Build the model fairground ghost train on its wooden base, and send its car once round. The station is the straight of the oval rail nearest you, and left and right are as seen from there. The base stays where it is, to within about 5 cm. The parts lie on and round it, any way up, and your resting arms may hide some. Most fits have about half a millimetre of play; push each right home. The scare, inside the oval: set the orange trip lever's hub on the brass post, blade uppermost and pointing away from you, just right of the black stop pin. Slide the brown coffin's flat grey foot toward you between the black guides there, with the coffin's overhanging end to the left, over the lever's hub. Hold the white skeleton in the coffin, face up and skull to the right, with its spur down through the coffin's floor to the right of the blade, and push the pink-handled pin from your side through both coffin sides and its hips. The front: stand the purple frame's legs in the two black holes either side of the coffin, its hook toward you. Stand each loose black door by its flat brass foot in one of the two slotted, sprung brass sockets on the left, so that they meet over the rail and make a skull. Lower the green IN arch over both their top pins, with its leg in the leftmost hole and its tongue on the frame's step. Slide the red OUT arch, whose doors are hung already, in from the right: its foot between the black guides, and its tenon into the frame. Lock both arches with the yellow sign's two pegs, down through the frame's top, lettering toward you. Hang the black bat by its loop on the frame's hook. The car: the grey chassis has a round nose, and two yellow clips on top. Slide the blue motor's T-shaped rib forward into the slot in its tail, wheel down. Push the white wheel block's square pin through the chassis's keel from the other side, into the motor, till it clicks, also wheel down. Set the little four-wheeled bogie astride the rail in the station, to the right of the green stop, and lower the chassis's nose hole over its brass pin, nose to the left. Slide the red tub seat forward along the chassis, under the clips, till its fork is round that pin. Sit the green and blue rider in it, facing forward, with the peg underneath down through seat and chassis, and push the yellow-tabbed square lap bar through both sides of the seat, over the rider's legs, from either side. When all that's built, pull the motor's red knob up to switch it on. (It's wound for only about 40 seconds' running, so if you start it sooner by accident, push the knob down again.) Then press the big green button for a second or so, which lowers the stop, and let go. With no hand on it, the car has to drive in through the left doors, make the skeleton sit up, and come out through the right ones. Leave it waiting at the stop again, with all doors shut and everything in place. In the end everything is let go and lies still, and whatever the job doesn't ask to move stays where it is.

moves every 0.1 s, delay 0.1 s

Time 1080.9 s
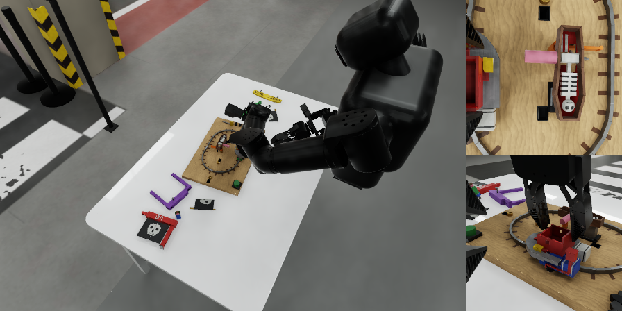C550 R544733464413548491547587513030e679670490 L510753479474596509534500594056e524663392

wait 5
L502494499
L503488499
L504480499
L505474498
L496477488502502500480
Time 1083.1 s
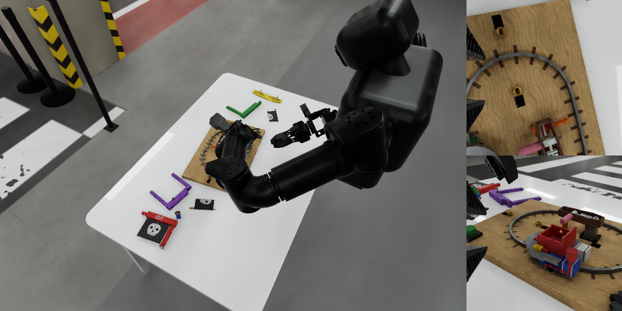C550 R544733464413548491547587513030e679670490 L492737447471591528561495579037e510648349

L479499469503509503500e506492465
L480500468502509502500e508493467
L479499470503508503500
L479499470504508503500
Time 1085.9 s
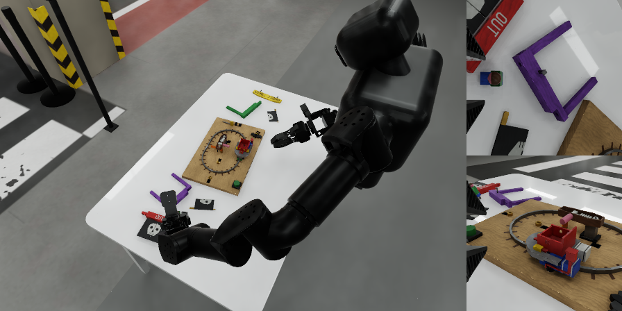C550 R544733464413548491547587513030e679670490 L449747384484575564597499525037e521645321

L497507501
L498504501
hold
hold
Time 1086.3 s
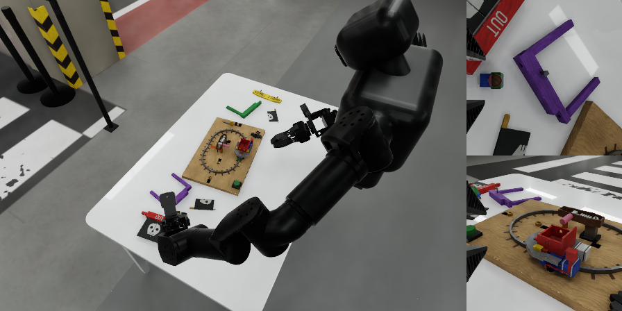C550 R544733464413548491547587513030e679670490 L449749385484575564597499525037e521647323

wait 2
L499504504
L498509507
L499511510
L498510508
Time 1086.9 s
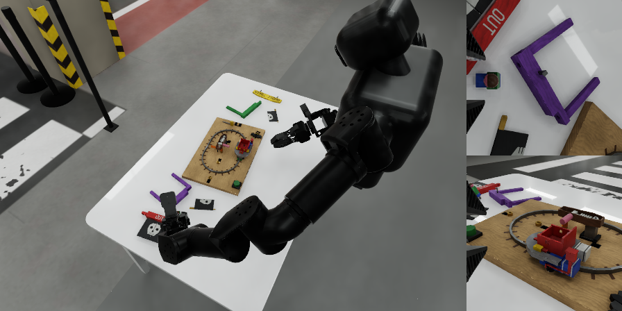C550 R544733464413548491547587513030e679670490 L448752387484575564597499525037e520649326

L498506505
L498505504
L498505505
L499505506
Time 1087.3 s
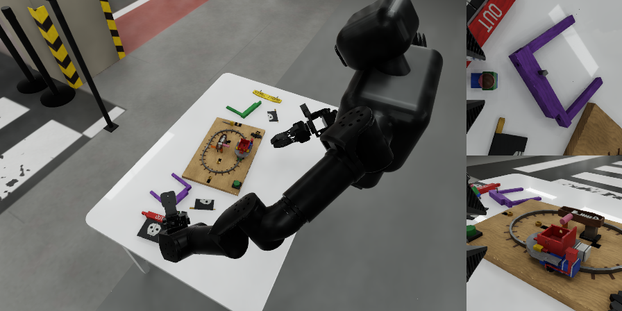C550 R544733464413548491547587513030e679670490 L448755389484575564597499525037e520652329

L498505505
L498504504
L498503505
L498504505
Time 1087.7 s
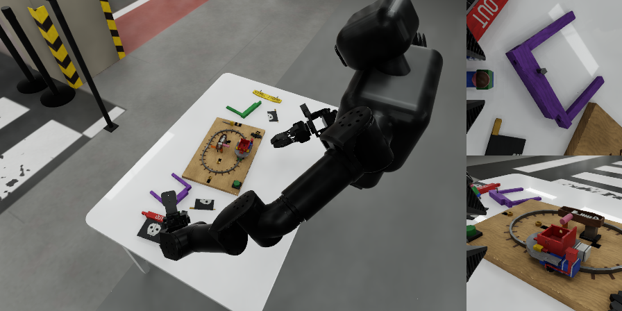C550 R544733464413548492547587513030e679670490 L447757391484575564597499525037e519654332

L498503504
L499501502
hold
L499499501500500501463
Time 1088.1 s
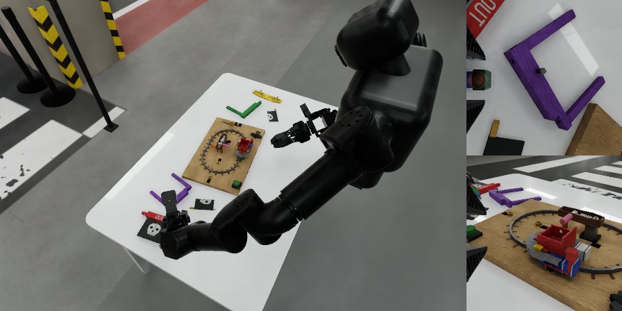C550 R544733464413548492547587513030e679670490 L447758392484575564597499525037e519655333

L499499501500500501463
L499499500500500501472
L499499499500500500482
L500500500500500500482
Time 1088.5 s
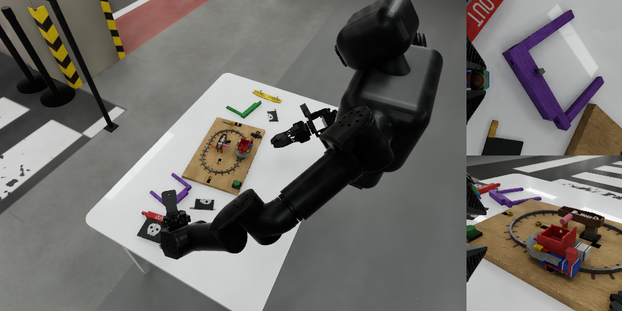C550 R544733464413548492547587513030e679670490 L447758392484575564597499525019e519655333

L500500500500500500482
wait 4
R501502502507497499500 L500494500
R501505503514494497500 L500487500
R500505503516493497500 L502478504
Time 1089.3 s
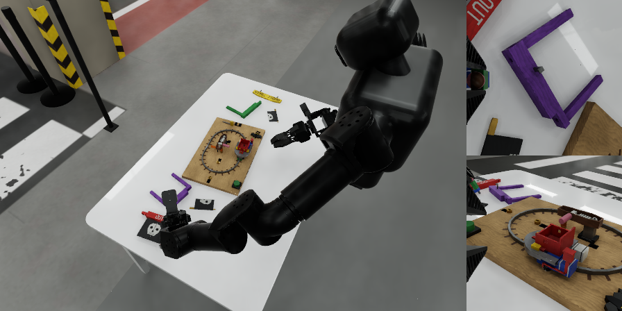C550 R544734465414551493548585524030e678670491 L447756392484575564597499525019e519652331

R500504502516493497500 L506473509499501500490
R501504502514494497500 L515477519498503500490
R500502501511495498500 L519483526498505501490
R500502501510495498500 L524487530497506500490
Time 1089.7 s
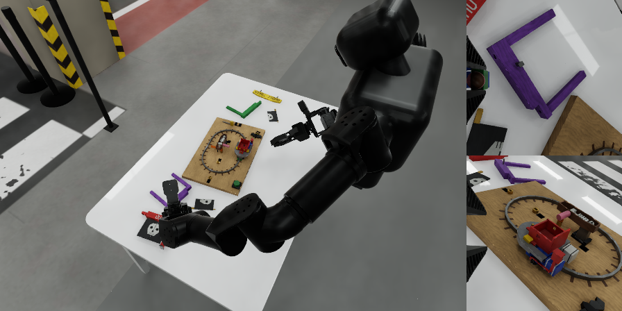C550 R545736466416555497548576544030e676670494 L452747398486577562598500522019e519645325

R500502500511495498500 L523487528497505500490
R500502501511495498500 L523487529497505500490
R500502500510495498500 L523489527496505500490
R500501500506497499500 L514493517498503500490
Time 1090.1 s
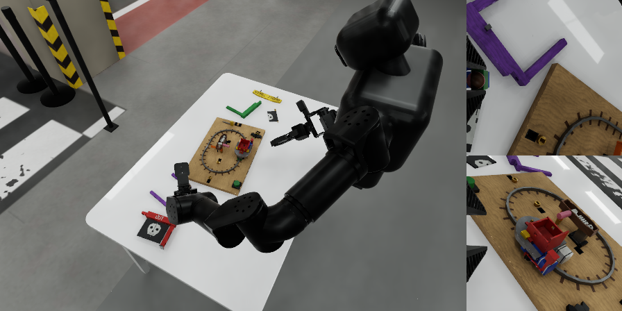C550 R545737467418557500547567557030e675671495 L459743408489580559599501516019e518642324

R500501499506497499500 L514493517498504500490e500502501
R500502501509495499500 L519494521496504500490
R500502501511495498500 L523489532497506500490
R500502501507497498500 L514493520498504500490
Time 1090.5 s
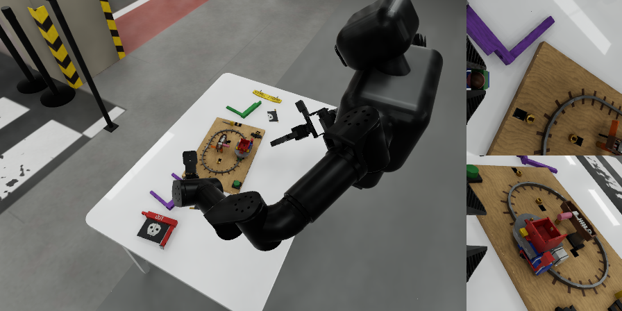C550 R545738468419558503544557569030e673671497 L468740417494583555600501509019e517642325

R500502499506497499500 L512493519498504500490
R500502501509496499500 L518494522496504500490
R501503501511495498500 L524491532496506500490
R501502501506497498500 L515494519498504500490
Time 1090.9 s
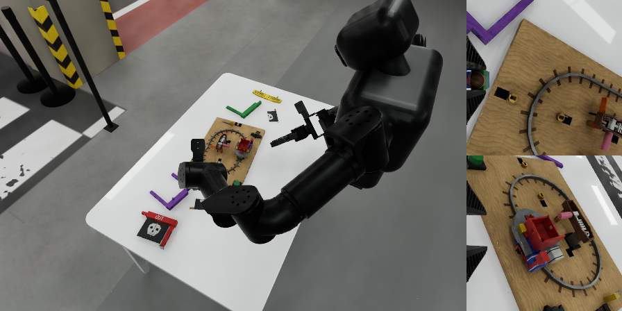C550 R545739469420559506541548578030e672671497 L474737426497586552600502503019e515641330

R500502500506497499500 L514495519498504500490
R500502501509496498500e498503498 L518497522495505500490
R501503501511495498500 L525494532495507500490
R499500501506498499500 L514497518498504500490e497506513
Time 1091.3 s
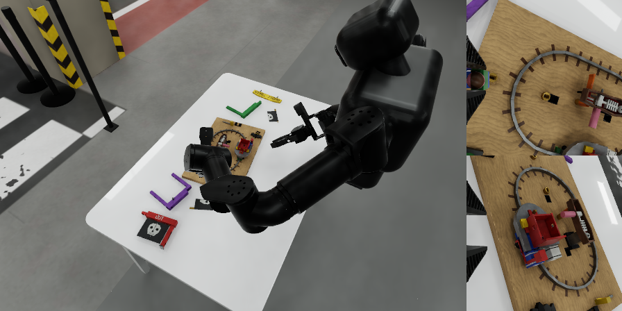C550 R545740470421560509538537585030e671672498 L481735435500588547600502496019e512642336

R500502500506498499500 L514498517498504500490e498507514
R500502500509496498500 L519499521495505500490
R500503501510495498500 L525495532496507500490
R499502502511495498500 L523496531496506500490
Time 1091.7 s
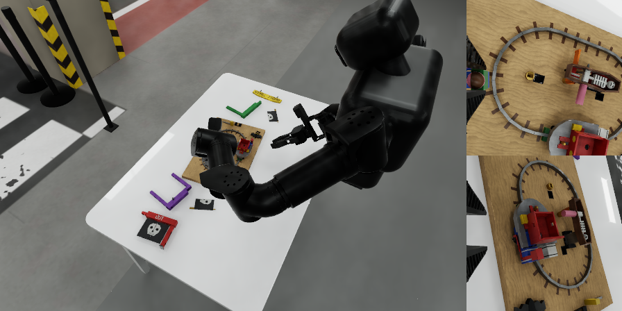C550 R545741470421560512535526590030e669672498 L488734444503590543599502489019e510644345

R501503502511495498500 L523500528495506500490
R501503501511495498500 L523500528495507500490
R501503501506497499500 L513500516497504500490
R500503501506497499500 L513501516497503501490e501506521
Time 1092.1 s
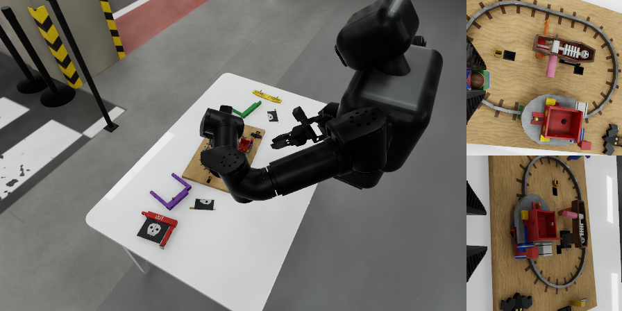C550 R545742471422560516529513595030e667673499 L497734455507592538598500481019e508645358

R500504502509496498500 L517504521495504501490e502508529
R501504502511495497500 L527501532496506499490
R500502501507497499500 L513501517498503500490
L511502516498503500490
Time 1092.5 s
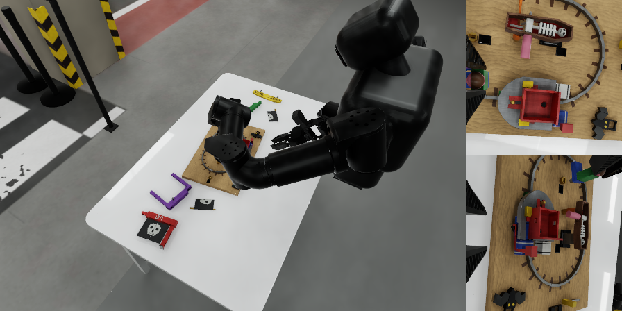C550 R546743472422560519525501597030e666673500 L503735463508594532597500476019e508646368

L516505521496504500490
L524504528496505500490
L512503515497503501490
L509504511498502500490
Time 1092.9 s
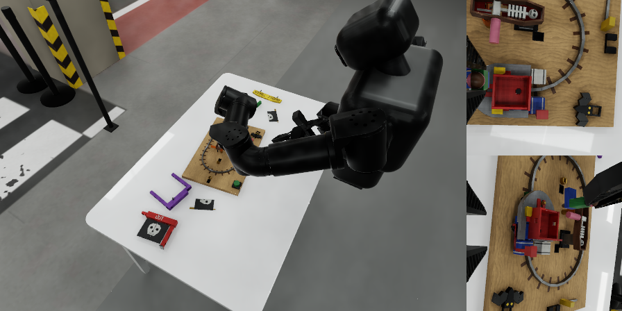C550 R546743472422560520524500597030e666673500 L510735471510595528596499471019e510647379

L509505512497502500490
L513504515498503500490
L509504511498502501490
L506504508
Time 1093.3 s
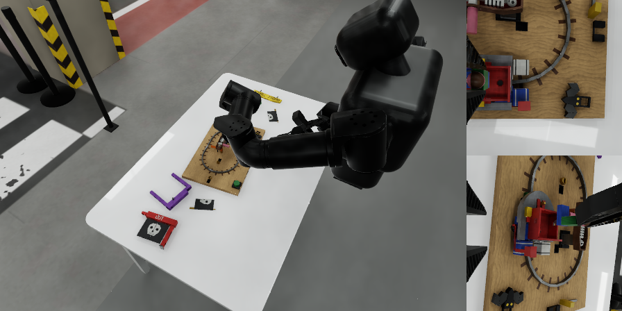C550 R546743472422560520524500597030e666674500 L514737477511596526595498468019e512647386

L504502504
L501505501
L501507500
L502509501
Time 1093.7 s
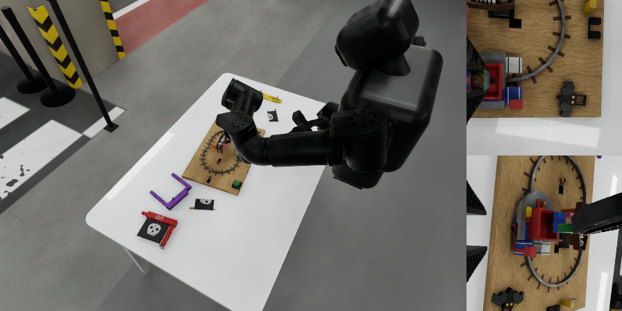C550 R546743472422559520524500597030e666674500 L515738479511596525594498467019e514647390

L502509502499501500490
L502509502
L502507501
L501504500
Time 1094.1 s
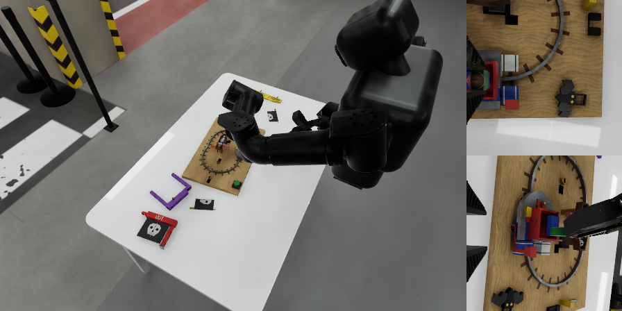C550 R546743472422559520524500597030e666674500 L516741480511596524594498467019e514648391

L500502499
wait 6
L500502500
L500504500
L501506500
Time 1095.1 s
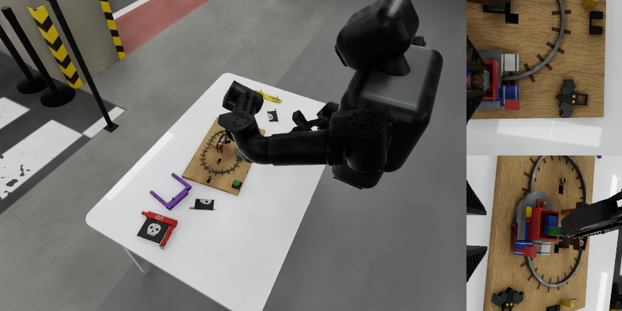C550 R546743472422559520524500597030e666674500 L516742480511596524594498467019e515649391

L502506500
L502506500
L501506500
L501504500
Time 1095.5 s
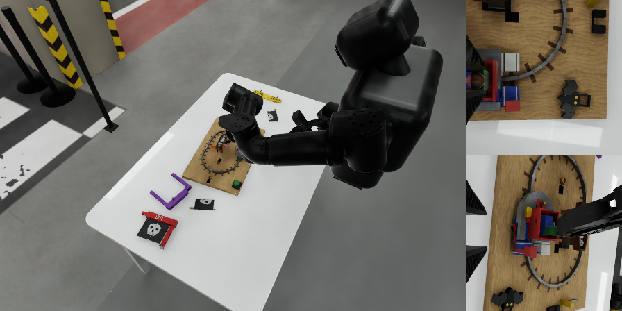C550 R546743472422559520524500597030e666674500 L516744480511596524594498467019e515650391

L501502500
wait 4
L501502500
L501504500
L501505500
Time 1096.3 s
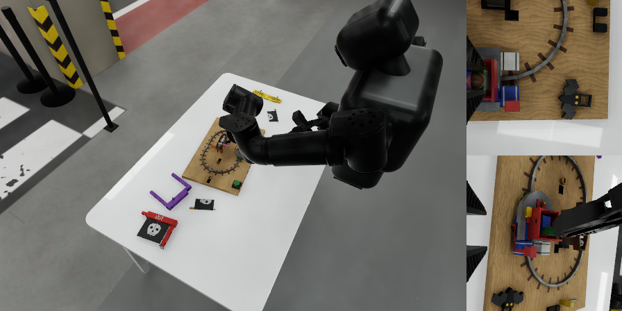C550 R546743472422559520524500597030e666674500 L516745480511596524594498467019e516650392

L500505500
L500503500
hold
hold
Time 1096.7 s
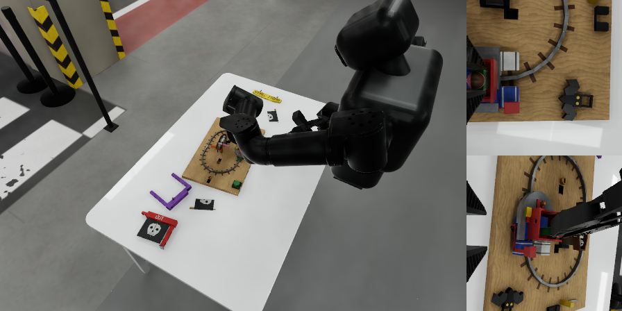C550 R546743472422559520524500597030e666674500 L516746480511596524594498467019e516651392

hold
L500500500500499501514
L500500500500499501511
L501500500500500500509
hold
L499499501
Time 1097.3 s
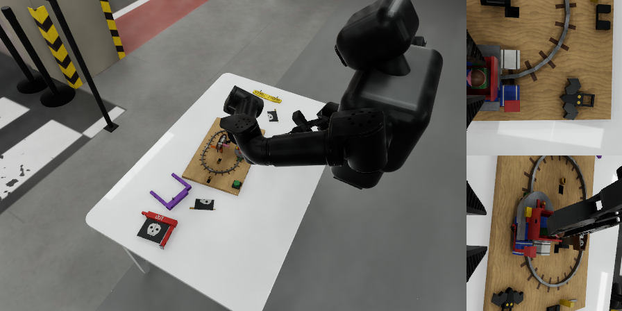C550 R546743472422559520524500597030e666674500 L517747480511597524594498467028e516651392

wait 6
R496496505499501499500 L499494498
R492492511499501498500 L498488497
R484486521499502497500 L497479496
R480485527498503495500 L497475495
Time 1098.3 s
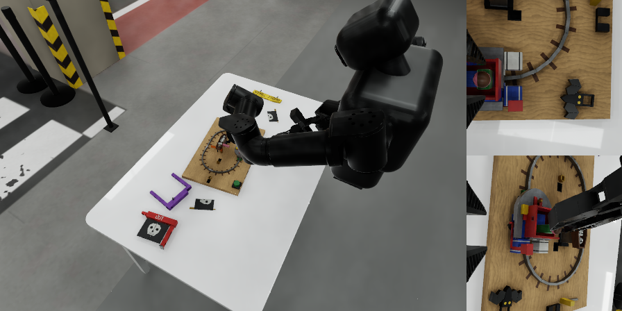C550 R544742474424562519526502597030e664674501 L516744478510597524594498467028e515650390

R483487521499502497500 L498482497
R482488522499503497500 L494488488
R482492524497503494500 L491489475
R475487533498504494500 L486487469
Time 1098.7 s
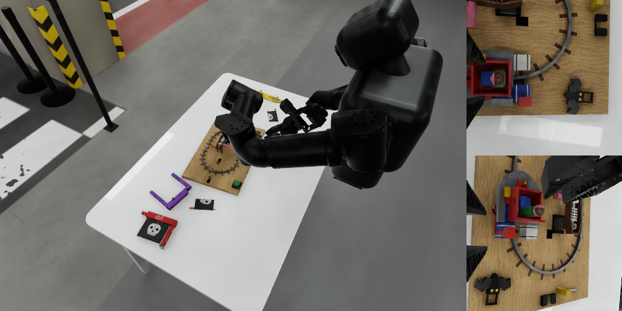C550 R537738483431570519530504595030e656675504 L513736472510597524594498467028e511646384

R475490534498505494500e470508504 L490488474
R475493533498505493500e467508502 L492490477
R476495533497505493500 L493492478
R474496534497505493500 L494494481
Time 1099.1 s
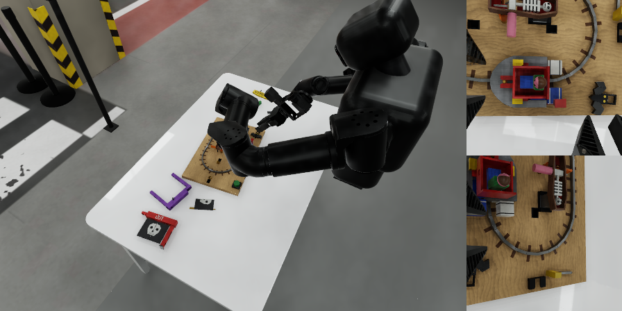C550 R529736494439577520535504593030e645677506 L510733464510596524594499467028e508643375

R475500534497505492500 L496496484
R476502533497505492500 L497496486
R477504532497504493500 L498498492
R477507531497504493500 L500500497
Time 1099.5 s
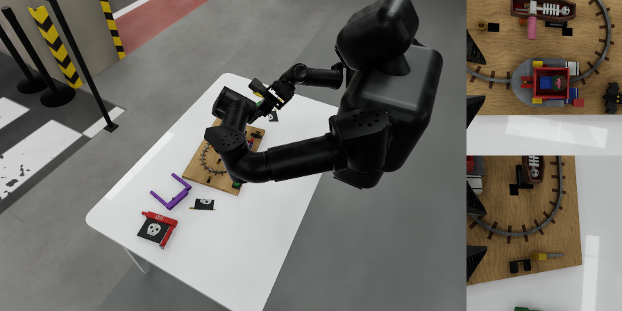C550 R518737507450585519542504591030e627676508 L507730457510597524594499467028e506642368

R479509529497504493500 L502501500
R487506518498502496500
R490506515499502497500
R490509514499501496500
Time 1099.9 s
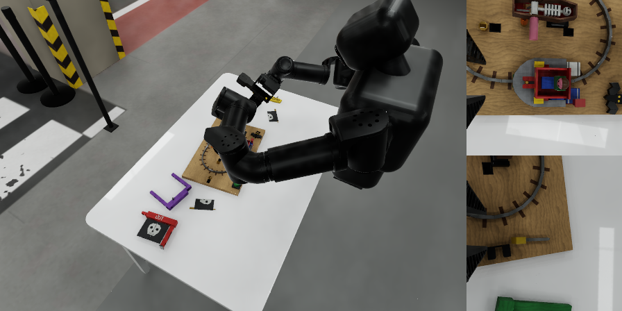C550 R512739515456588518546504589030e616673509 L507731457510597524594499467028e506641368

R489508514499501497500
R491506513499502498500
R495505508
R496506505
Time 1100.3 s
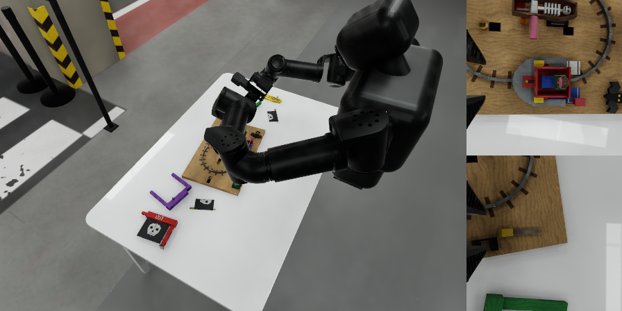C550 R508742520459590518548504588030e610671509 L507731457510597524594498467028e506641368

R497507503500500499500
R498507502
R497506502
R497506503
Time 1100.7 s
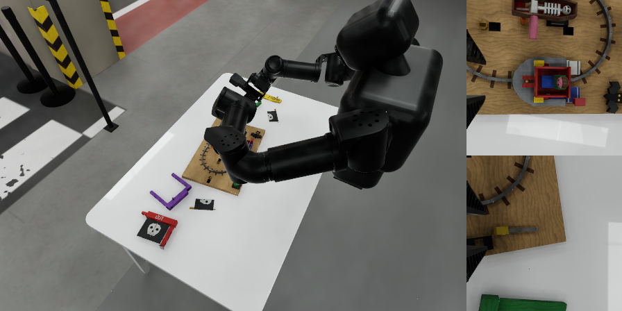C550 R506745521460590518548504587030e607670509 L507731457510597524594498467028e506641368

R497506502
R498504502
R500502500
hold
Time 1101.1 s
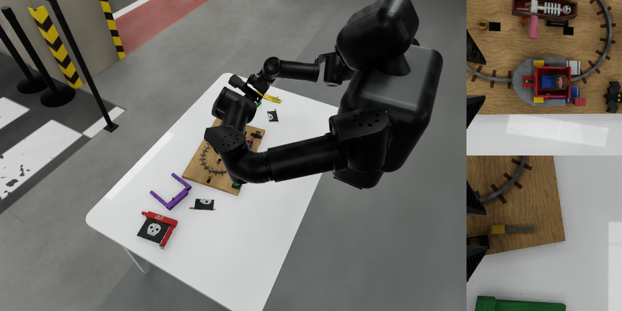C550 R505747522460590518548504587030e606669509 L507731457510597524594498467028e506641368

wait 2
R498505501500499499500
R495511502
R494513503500498499500
R495513503
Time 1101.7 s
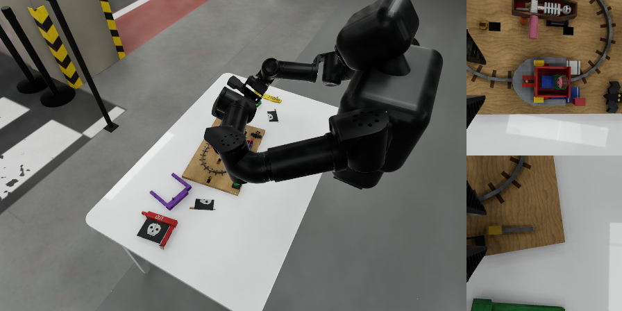C550 R504749522461590517547504588030e604669508 L507731457510597524594498467028e506641368

R498507503
R498506501
R497507501
R497508501
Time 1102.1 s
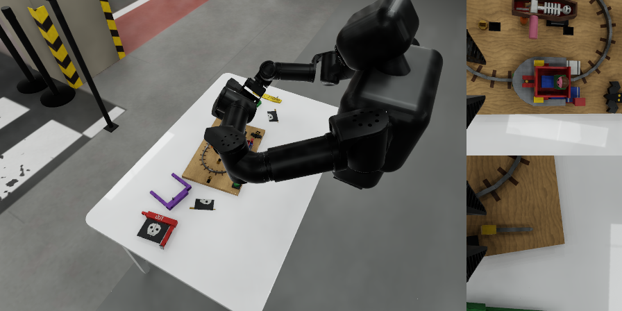C550 R502753523461590517546503589030e602668507 L507731457510597524594498467028e506641368

R498507501
R498505501
R498505501
R497506502
